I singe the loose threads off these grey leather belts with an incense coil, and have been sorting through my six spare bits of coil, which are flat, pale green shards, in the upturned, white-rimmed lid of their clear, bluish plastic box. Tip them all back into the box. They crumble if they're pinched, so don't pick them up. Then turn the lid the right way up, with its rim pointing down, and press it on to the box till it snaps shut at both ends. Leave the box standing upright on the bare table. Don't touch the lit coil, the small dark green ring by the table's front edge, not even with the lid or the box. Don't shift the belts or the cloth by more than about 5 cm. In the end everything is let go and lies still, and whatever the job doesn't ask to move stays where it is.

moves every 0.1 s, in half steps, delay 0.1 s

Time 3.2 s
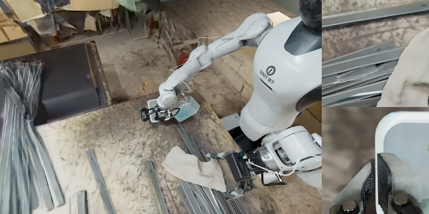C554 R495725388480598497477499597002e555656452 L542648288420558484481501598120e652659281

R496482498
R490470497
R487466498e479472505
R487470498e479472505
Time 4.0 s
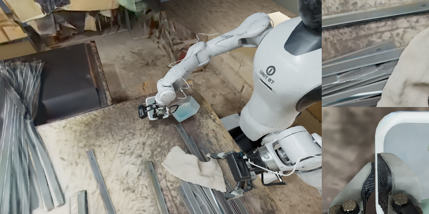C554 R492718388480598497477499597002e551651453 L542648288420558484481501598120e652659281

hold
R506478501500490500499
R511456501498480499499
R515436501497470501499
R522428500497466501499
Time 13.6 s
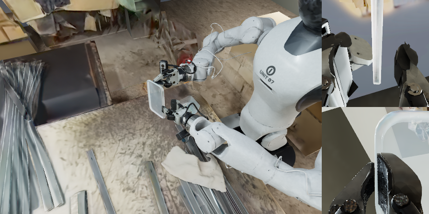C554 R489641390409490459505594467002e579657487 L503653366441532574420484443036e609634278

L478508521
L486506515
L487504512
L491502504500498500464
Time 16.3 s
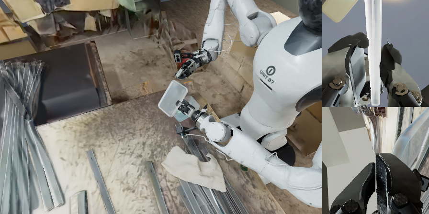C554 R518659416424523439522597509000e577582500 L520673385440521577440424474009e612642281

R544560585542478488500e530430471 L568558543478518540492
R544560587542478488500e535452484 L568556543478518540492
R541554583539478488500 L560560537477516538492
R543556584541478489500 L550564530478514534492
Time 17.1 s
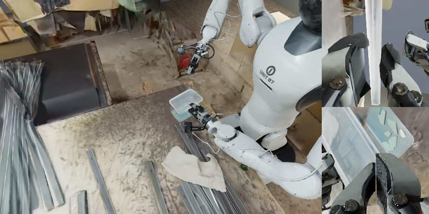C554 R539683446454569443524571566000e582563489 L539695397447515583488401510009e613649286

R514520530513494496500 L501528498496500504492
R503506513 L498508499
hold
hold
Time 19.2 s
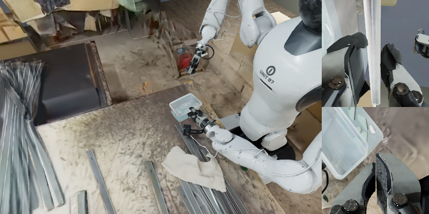C554 R540688450460577451523560576000e580561486 L540703398448514584493401512014e614653290

R490512421530478488500 L506498487
R490512408532474489500 L511494483
R490514405533472488500e449516472 L514492480
R490516403531472487500e435526465 L520482470
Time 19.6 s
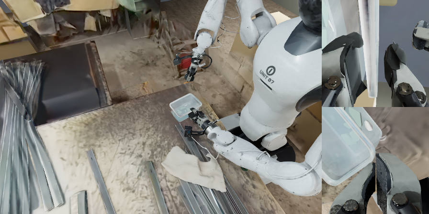C554 R538691436474591467515537591000e573560479 L541703395448514584493401512018e616652288

R485514401530474488500 L523470462
R490518410530476488500 L526460453500500500511
R491520415526476488500 L530454450500500500511
R491520428522480491500e447524413 L525460454500500500518
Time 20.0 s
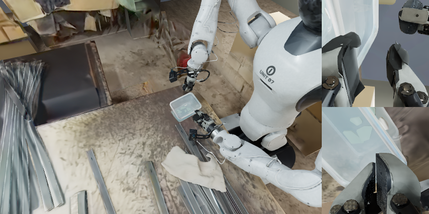C554 R536695419487598487502514599000e559564465 L546697387448514584493401512025e621648280

R490518439519484494500e460526424 L522466466500500500513
R494516450512488495500 L511480483500500500507e524492483
R495514462511492496500 L503490495e513502496
R496508480505496498500 L500496500
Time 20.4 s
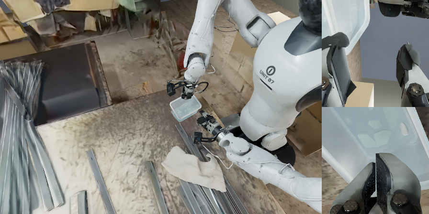C554 R534698407492600498492501600000e552568451 L550692381448514584493401512040e626644274

R499502493
hold
L498496499
hold
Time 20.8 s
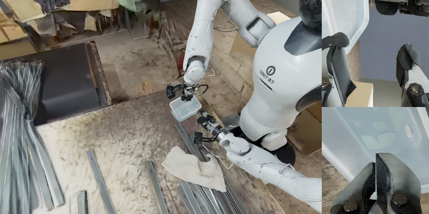C554 R534699406493600499491500600000e550569447 L550692381448514584493401512040e626644274

hold
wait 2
R499514497
R501530498
R503536499
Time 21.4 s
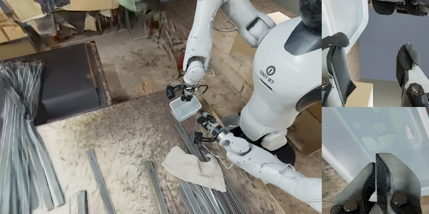C554 R533700406493600499491500600000e550570447 L550692381448514584493401512040e626644274

R503534499
R501526498
R503520499
R501514498
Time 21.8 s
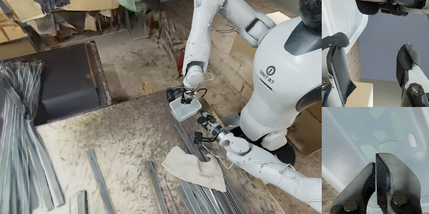C554 R534706406493600499491500600000e547574445 L550692381448514584493401512040e626644274

R503514499
R503510499
R500504500
hold
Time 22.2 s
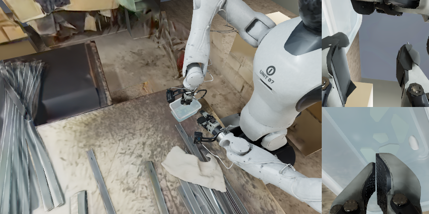C554 R534707405493600499491500600000e547575445 L550692381448514584493401512040e626644274

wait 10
R502486501
R502470501
R501452516502500501516
R502444528500500500516
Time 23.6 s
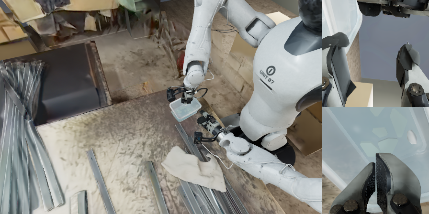C554 R534703406493600500491500600002e549572447 L550692381448514584493401512040e626644274

R505442552499500502528
R509444572499502502519
R512448587500502500526
R512448596499502502518e570464591
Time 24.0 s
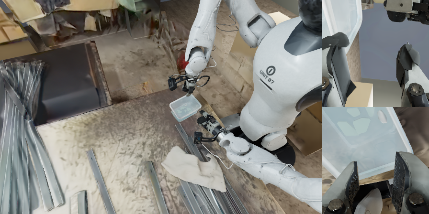C554 R537692418494600500490500600034e558563458 L550692381448514584493401512040e626644274

R513452594499502502526e578470591
R514454588499502502518
R509462572499502502526
R506468559499504502518
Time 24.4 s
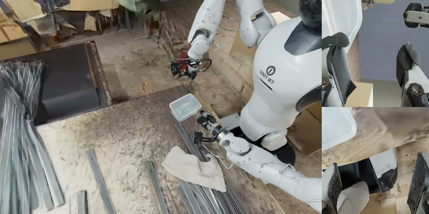C554 R540683437493600499490500599066e572556472 L550692381448514584493401512040e626644274

R502482532502502501510
R499494511
Re502504510
Re502506510
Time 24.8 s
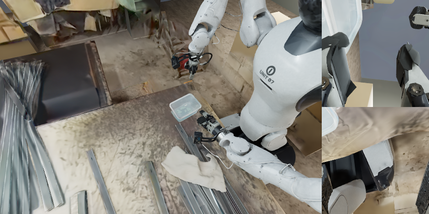C554 R540680442493600500491499600079e578554475 L550692381448514584493401512040e626644274

hold
hold
hold
hold
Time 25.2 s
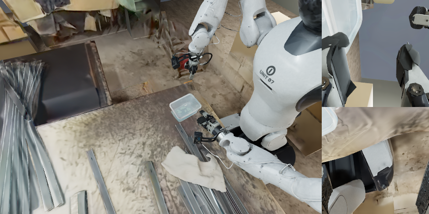C554 R540680442493600500491499600079e578554476 L550692381448514584493401512040e626644274

hold
hold
hold
hold
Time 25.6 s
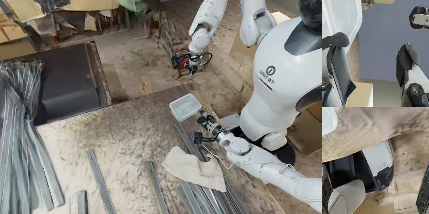C554 R540680442493600500491499600079e578554476 L550692381448514584493401512040e626644274

hold
hold
hold
hold
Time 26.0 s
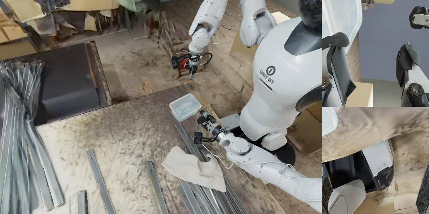C554 R540680442493600500491499600079e578554476 L550692381448514584493401512040e626644274

hold
hold
hold
hold
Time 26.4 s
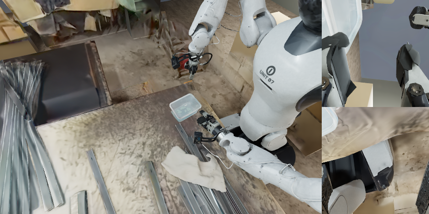C554 R540680442493600500491499600079e578554476 L550692381448514584493401512040e626644274

done
